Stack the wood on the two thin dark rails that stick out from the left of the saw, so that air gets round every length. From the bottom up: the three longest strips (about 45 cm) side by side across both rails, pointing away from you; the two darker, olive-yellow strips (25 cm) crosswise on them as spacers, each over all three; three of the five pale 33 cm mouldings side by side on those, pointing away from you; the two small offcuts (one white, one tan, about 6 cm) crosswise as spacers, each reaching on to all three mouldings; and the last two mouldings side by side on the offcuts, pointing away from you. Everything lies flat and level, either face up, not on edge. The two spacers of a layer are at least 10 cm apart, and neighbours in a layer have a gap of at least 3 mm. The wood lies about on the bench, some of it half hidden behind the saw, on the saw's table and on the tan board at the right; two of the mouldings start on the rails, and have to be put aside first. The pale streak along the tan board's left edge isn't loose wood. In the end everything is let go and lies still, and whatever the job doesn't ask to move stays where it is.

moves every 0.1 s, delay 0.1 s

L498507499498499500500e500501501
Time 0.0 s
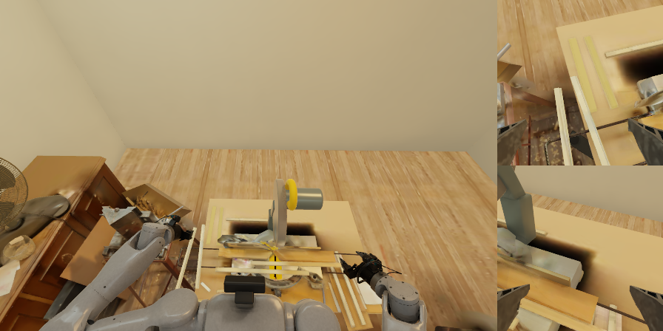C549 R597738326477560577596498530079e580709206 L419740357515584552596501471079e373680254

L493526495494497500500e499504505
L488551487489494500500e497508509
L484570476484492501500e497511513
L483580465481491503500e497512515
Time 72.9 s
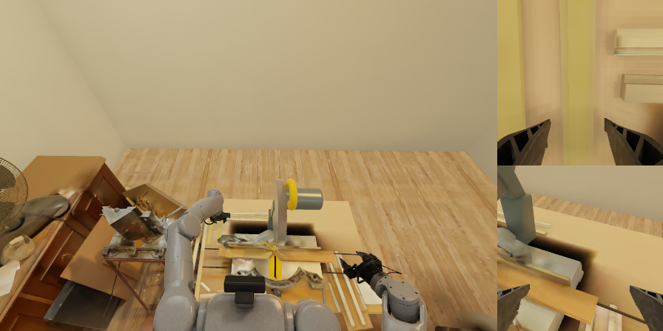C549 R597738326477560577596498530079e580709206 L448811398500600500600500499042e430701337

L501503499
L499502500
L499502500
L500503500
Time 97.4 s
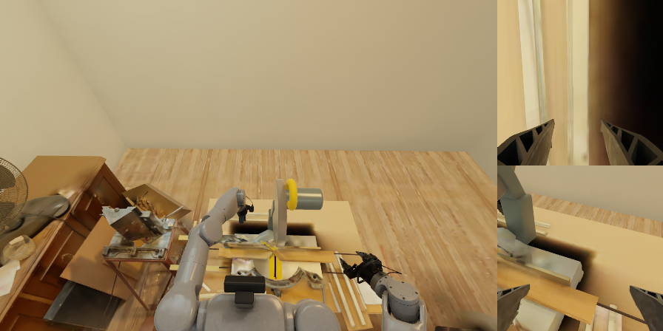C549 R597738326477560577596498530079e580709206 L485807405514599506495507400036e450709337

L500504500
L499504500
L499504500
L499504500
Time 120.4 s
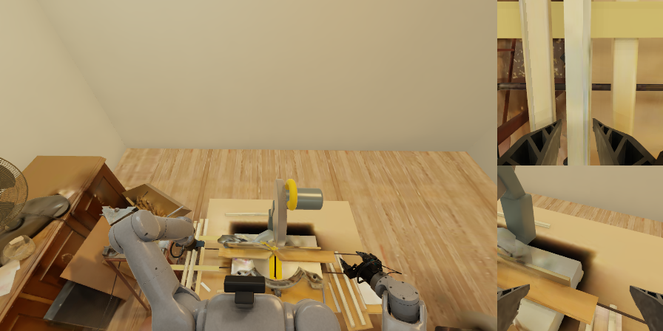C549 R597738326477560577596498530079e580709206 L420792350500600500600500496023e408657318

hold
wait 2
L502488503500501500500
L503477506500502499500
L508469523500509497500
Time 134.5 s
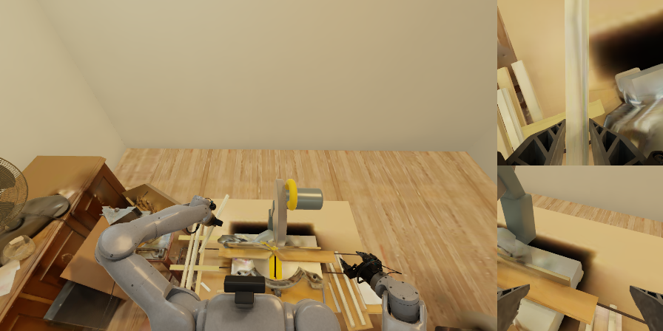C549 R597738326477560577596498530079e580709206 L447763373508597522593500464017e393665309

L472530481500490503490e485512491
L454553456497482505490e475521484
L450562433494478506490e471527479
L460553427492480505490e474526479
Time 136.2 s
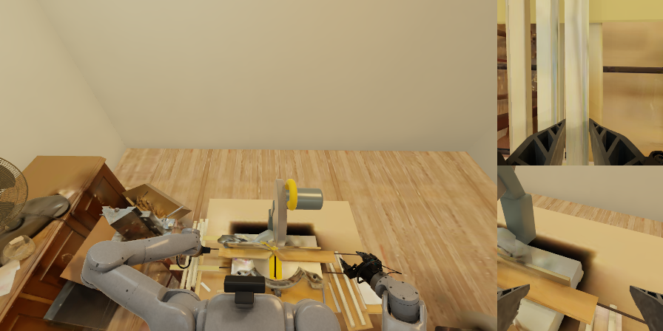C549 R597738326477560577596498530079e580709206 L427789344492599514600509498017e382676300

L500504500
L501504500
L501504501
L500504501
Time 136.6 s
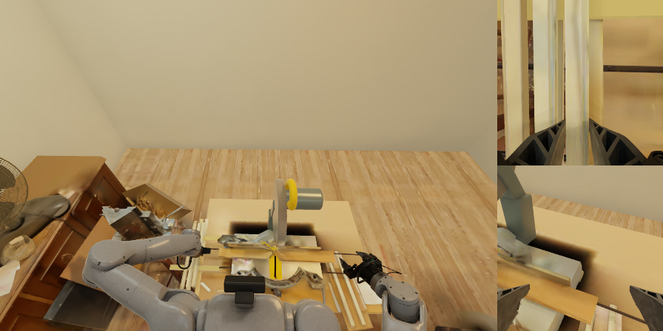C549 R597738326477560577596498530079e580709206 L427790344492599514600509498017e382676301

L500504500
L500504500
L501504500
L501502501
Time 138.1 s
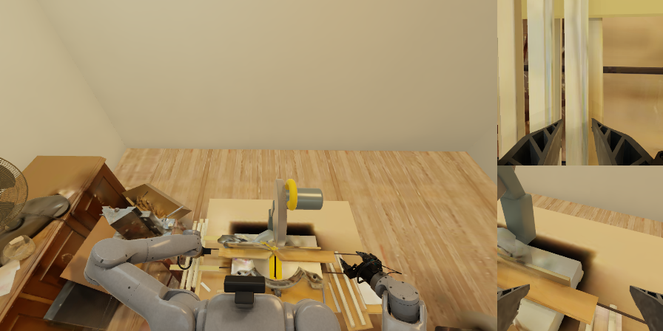C549 R597738326477560577596498530079e580709206 L427792345492599514600509498022e382677302

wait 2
L501489498500502500500
L503477497500504500500
L510476492499510501500
L516480488497516501500
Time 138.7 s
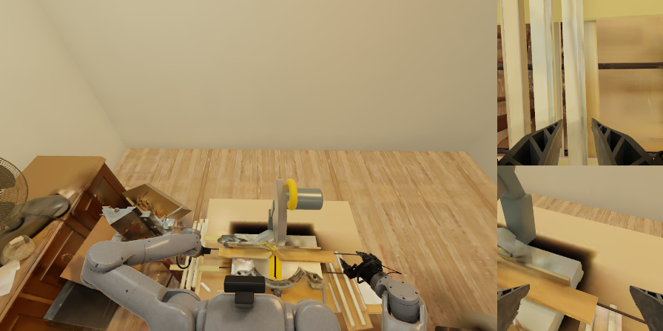C549 R597738326477560577596498530079e580709206 L428787343492599514599509492022e382675300

L518483486497519502500
L518484489498519502500
L517485488498519502500
L515486489498518502500
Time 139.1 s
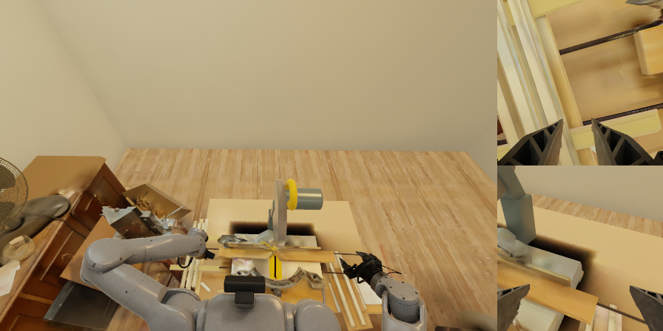C549 R597738326477560577596498530079e580709206 L435780338493599511593511466022e384671301

L514487489497518502500
L514487490498519503500
L514487491498519503500
L513488490498519502500
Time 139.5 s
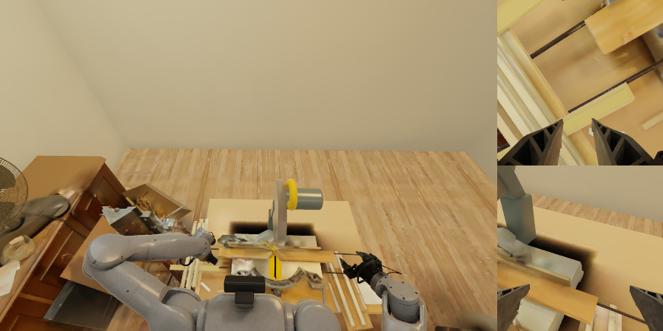C549 R597738326477560577596498530079e580709206 L440775334492599509581512442022e387666303

L512489492498519502500
L512489491498519503500e518479506
L511490492498519503500e522475506
L508490492498519504500
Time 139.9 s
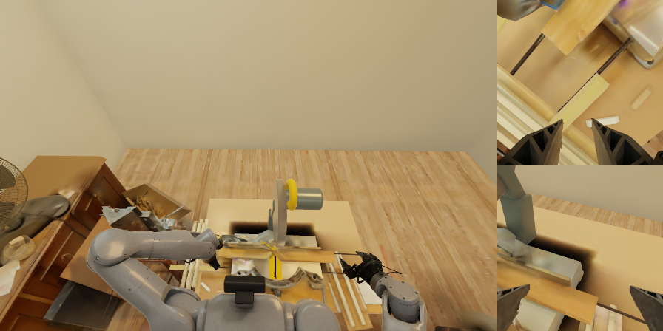C549 R597738326477560577596498530079e580709206 L446771330492599508561511422022e391661305

L508491492498518503500
L510491492498519503500e516485503
L510491491497519503500e520481503
L508491493498519504500
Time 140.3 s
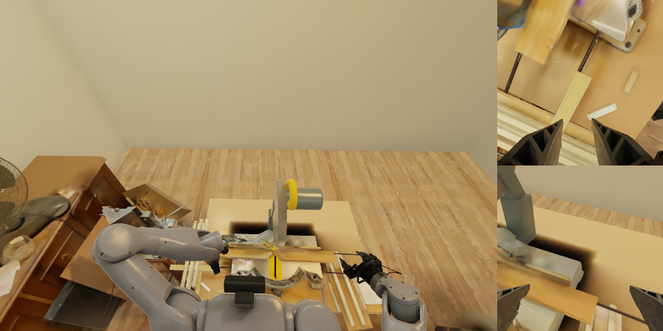C549 R597738326477560577596498530079e580709206 L450767327489599506537510408022e397656307

L508491494498518503500
L509492492497518503500e517485501
L506496495498510501500e516485499
L500498500501504501500
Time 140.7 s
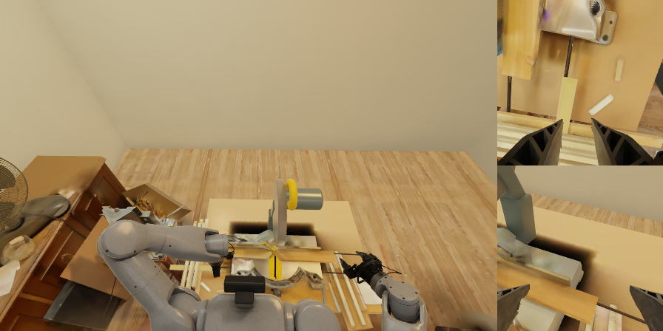C549 R597738326477560577596498530079e580709206 L454764325487599506513507401022e403651308

hold
hold
hold
hold
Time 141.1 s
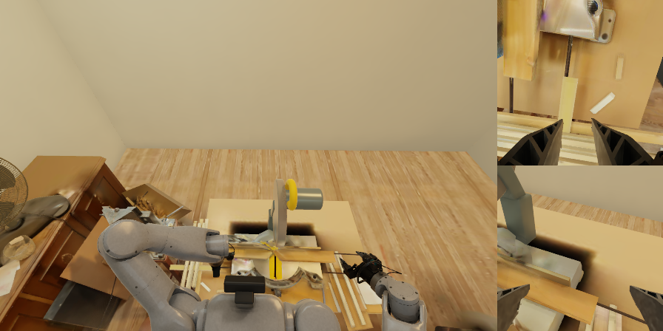C549 R597738326477560577596498530079e580709206 L454764324487599506511508401022e405650309

L496506501500501502500e505501505
L486521501500506507500e517504517
L475540499500512513500e533511532
L468555493500519516500e547521543
L467562485498526516500e557533547
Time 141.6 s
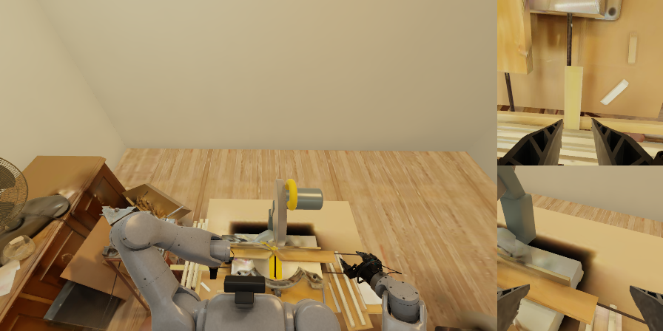C549 R597738326477560577596498530079e580709206 L447775326476597512497511401022e413653317

L471562476496530514500e562543544
L480558470495532509500e562550535
L489549466493530505500e555550525
L494537468493524502500e544543514
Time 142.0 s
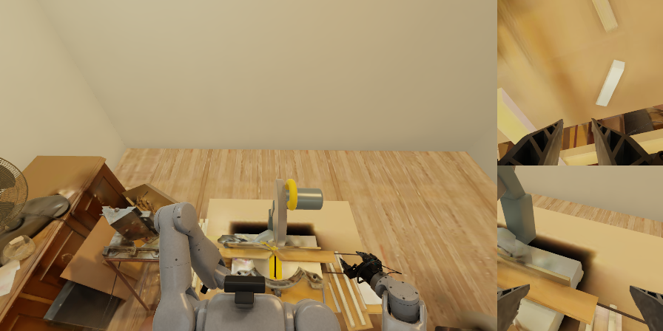C549 R597738326477560577596498530079e580709206 L439798318470593521454505411022e435668333

L498523478495515500500e528528507
L498509489497506501500e511513502
L499502497
hold
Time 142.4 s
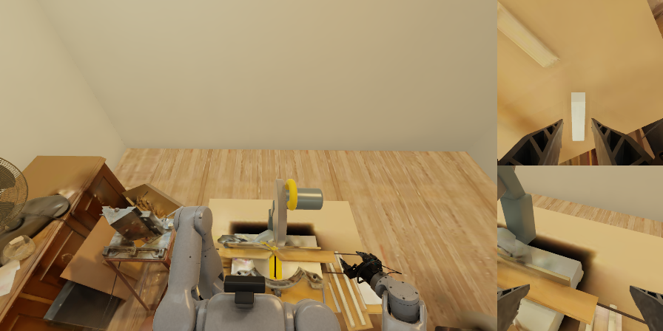C549 R597738326477560577596498530079e580709206 L438806311473594521439500421022e445678337

hold
hold
L501502500
L500504500
L500504500e516502499
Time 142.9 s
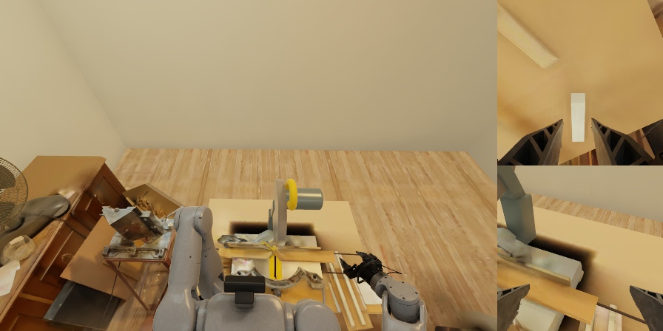C549 R597738326477560577596498530079e580709206 L438806311473594521439500421022e446679337

L500504500e520501498
L499503502
L499504501
L499504500
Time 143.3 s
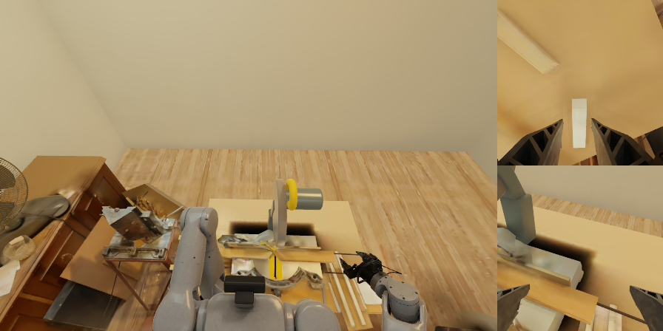C549 R597738326477560577596498530079e580709206 L439808311473594521438500421022e451680337

L499504499e512503498
L499504500e514503498
L498504501
L498504500
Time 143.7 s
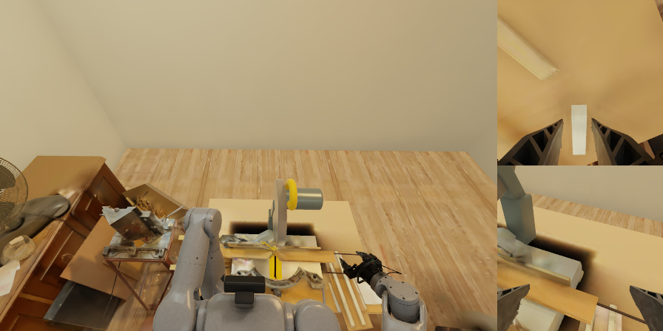C549 R597738326477560577596498530079e580709206 L439809311473594521438500421022e453681336

L499504499
L499503500
L499502500
L499502500
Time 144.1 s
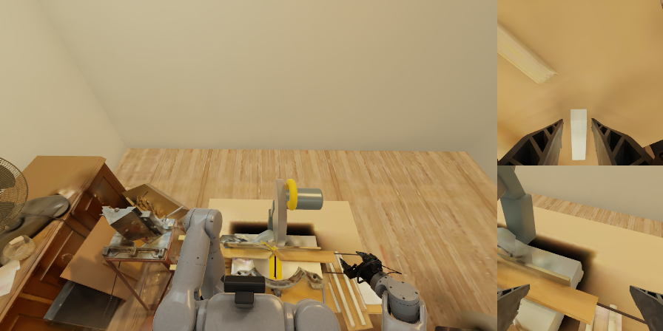C549 R597738326477560577596498530079e580709206 L439811311473594521438500421022e454682337

L499502500
L499502500
L500500500
hold
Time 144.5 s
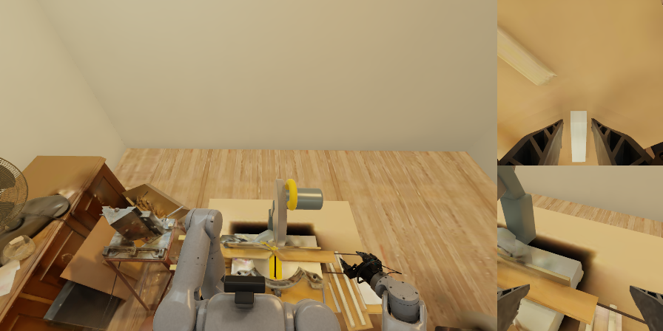C549 R597738326477560577596498530079e580709206 L439811311473594521438500421022e454683337

L500499500
L500498500
hold
hold
hold
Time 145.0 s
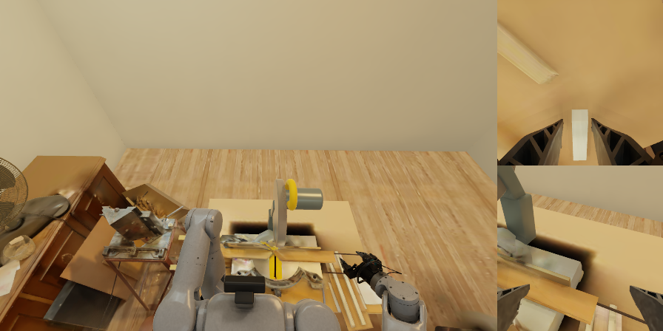C549 R597738326477560577596498530079e580709206 L439811311473594521438500421022e454682337

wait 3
L500500500500500500478
L500500500500500500478
L500500500500500500490
L500500500500500500490
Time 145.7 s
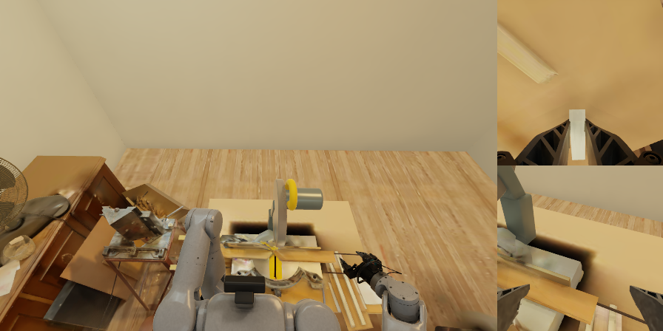C549 R597738326477560577596498530079e580709206 L439811311473594521439500421011e454681336

L500500500500500500490
L506489499
L511479498
L518465502501498499490
L521455505502495498490
L513461517501489499490e491444478
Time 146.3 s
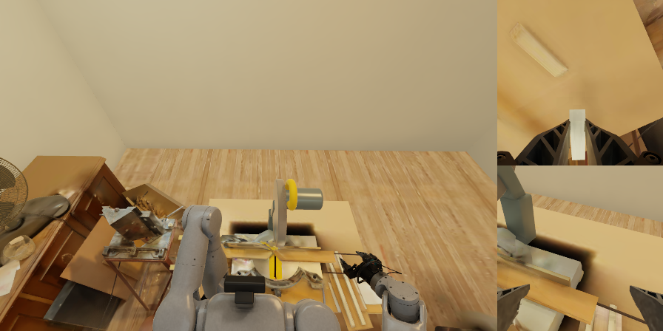C549 R597738326477560577596498530079e580709206 L443800310472594519441499419011e453671333

L504471526500484500490e486452478
L494473537501483500490
L487472537501482498490
L478469540501481498490
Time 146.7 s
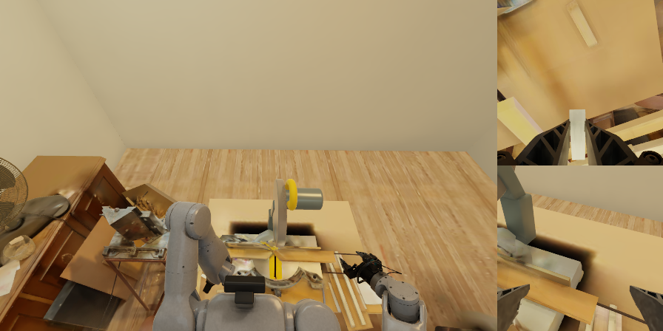C549 R597738326477560577596498530079e580709206 L443788318469594510460497408011e447652324

L474467540501481498490
L484480527502489499490
L495493512502497500490
hold
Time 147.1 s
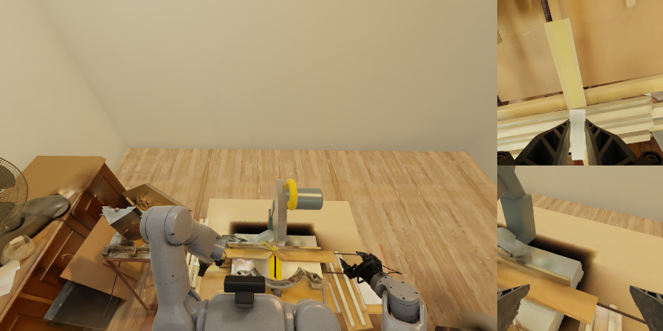C549 R597738326477560577596498530079e580709206 L435779329469595505479498402011e437642316

L499500502
L499500502
hold
L489506507501494500490e491507506
L465519515503484502490e477520517
L455524513503482503490e473524519
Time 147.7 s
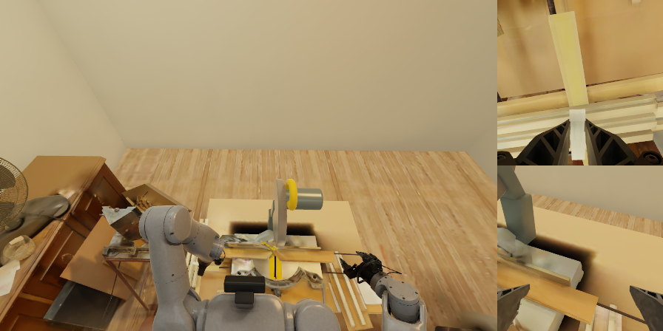C549 R597738326477560577596498530079e580709206 L432780331468595504484499401011e436644317

L472515503500490502490e484515511
L492505499499497501490
hold
hold
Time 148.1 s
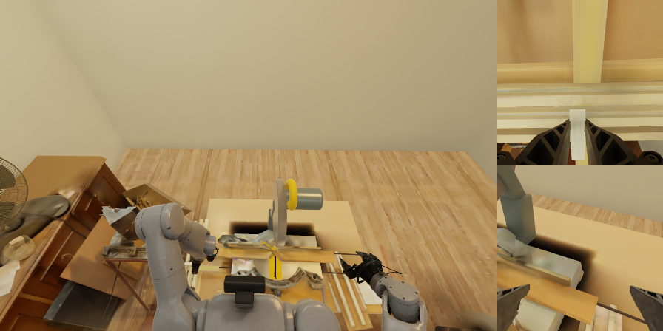C549 R597738326477560577596498530079e580709206 L423785333466594501496500400011e430649321

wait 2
L500501500
L500503500
L499504501
L499504501
L499504501
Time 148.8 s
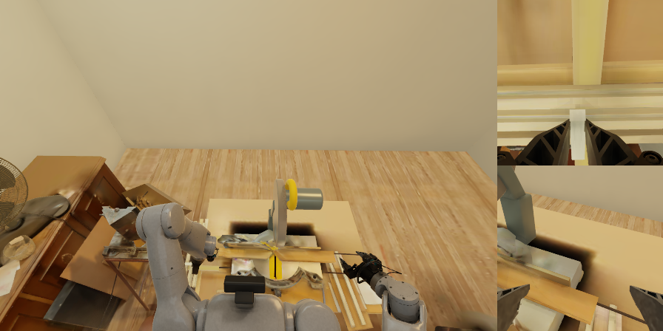C549 R597738326477560577596498530079e580709206 L423786333466594501497499400011e430650322

L499504500
L499504500
L499504500
L499505500
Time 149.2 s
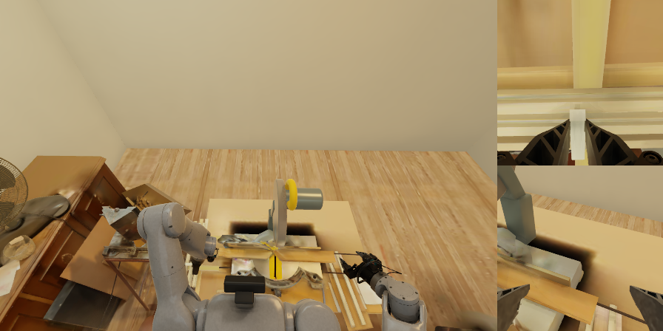C549 R597738326477560577596498530079e580709206 L422788333466594501496499400011e430651323

L499505500
L499504500
hold
hold
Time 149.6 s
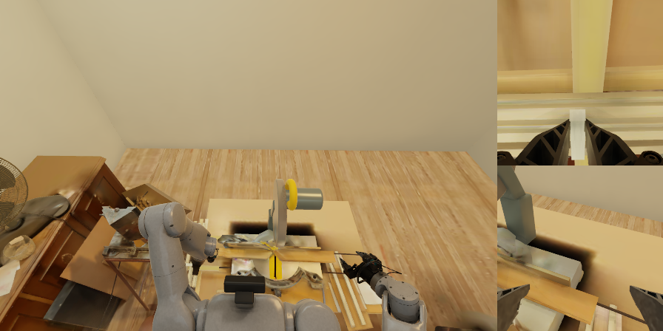C549 R597738326477560577596498530079e580709206 L422789333466594501496499400011e429653324

hold
hold
L500500500
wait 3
L500500500500500500514
L500500500500500500512
L500500500500500500508
hold
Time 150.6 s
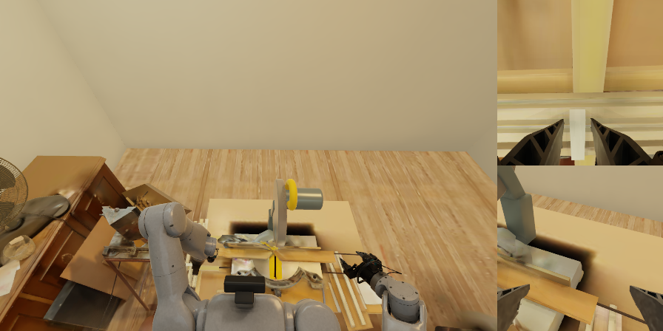C549 R597738326477560577596498530079e580709206 L422789333466594501497500400021e429652323

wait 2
L501489498
L502477496
L509469482501498500500
L516467469503497500500
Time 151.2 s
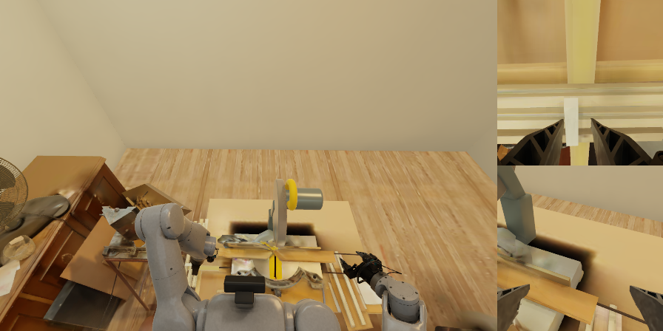C549 R597738326477560577596498530079e580709206 L423784330466594500498499400021e429648320

L513481477
L505494494
hold
hold
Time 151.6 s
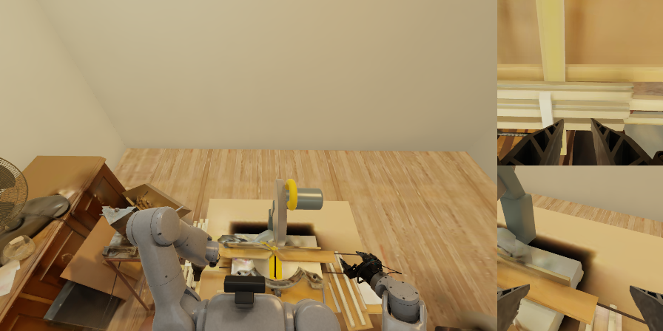C549 R597738326477560577596498530079e580709206 L427777324466594501500501400021e429643315

L507507498500500498500e504504505
L525527491499501492500e512517519
L545548478497501484500e521534534
L556558465497499481500e526548541
L556556459497495482500e528556538
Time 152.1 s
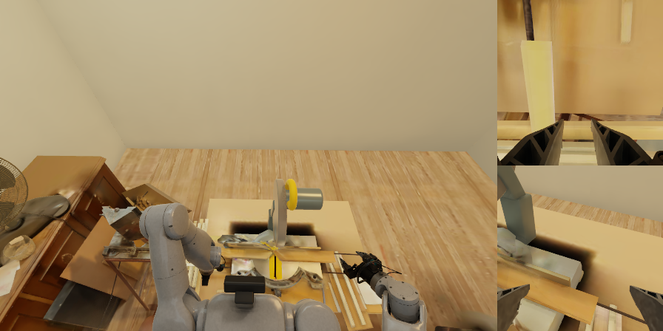C549 R597738326477560577596498530079e580709206 L441791320482598502501502400021e434651323

L547545459497493485500e525553529
L529528471498495491500e516536517
L511512484499498497500e507517507
L503503496
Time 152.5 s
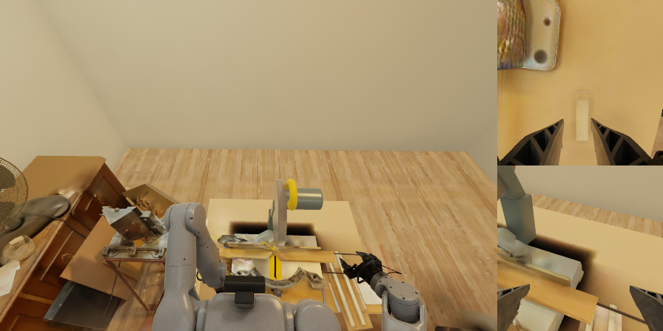C549 R597738326477560577596498530079e580709206 L457806308500600501509501400021e441668333

hold
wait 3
L500501499
L499503499
L499504500
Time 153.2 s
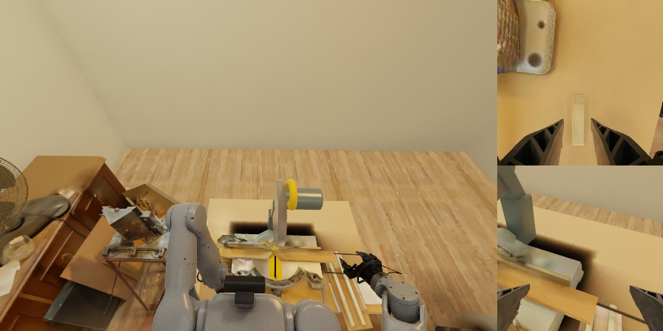C549 R597738326477560577596498530079e580709206 L458806308500600500509500400021e442669334

L499504501
L499504501
L499505500
L499505500
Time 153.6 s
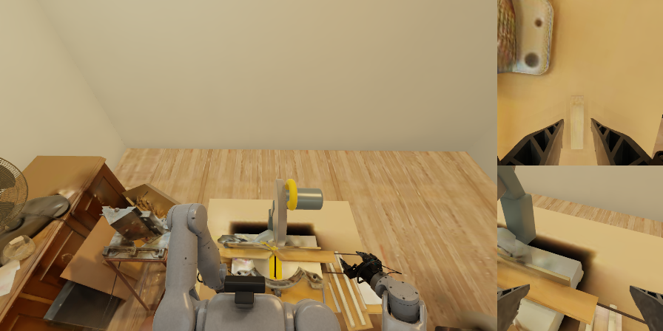C549 R597738326477560577596498530079e580709206 L458808308500600500509500400021e442671335

L499504500
L499504501
L499504501
L499504501
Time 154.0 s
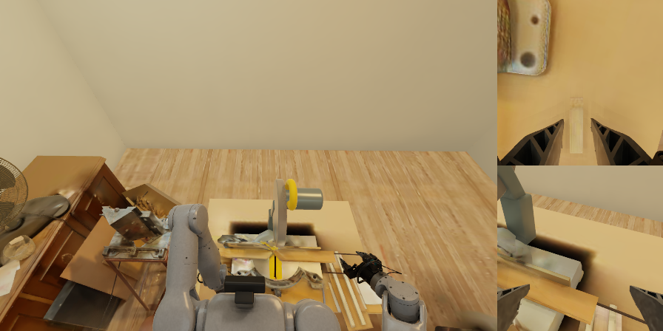C549 R597738326477560577596498530079e580709206 L457809307500600500509500400021e442673335

L499504500
L499503501
L499503501
L499503501
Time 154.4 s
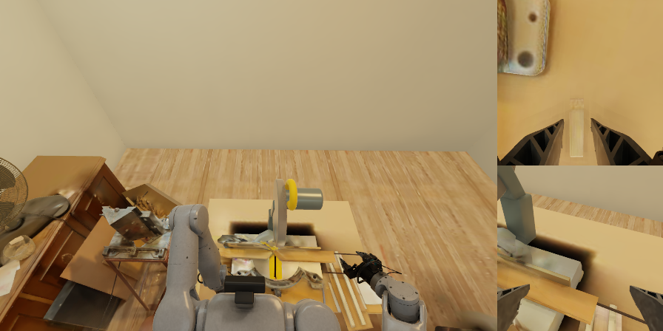C549 R597738326477560577596498530079e580709206 L457811308500600500509500400021e443674336

L499503500
L499502500
L500502500
L500500500
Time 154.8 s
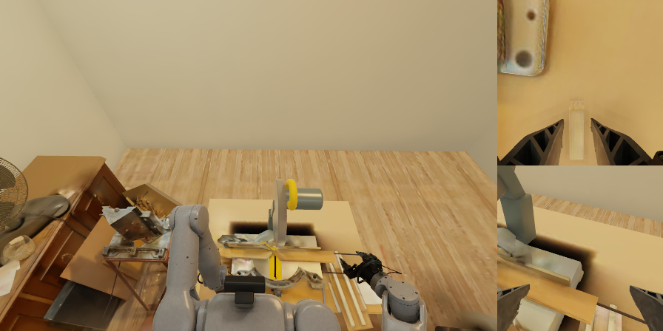C549 R597738326477560577596498530079e580709206 L457811307500600500509500400021e443675336

hold
L500499500
L500498500
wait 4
L500500500500500500479
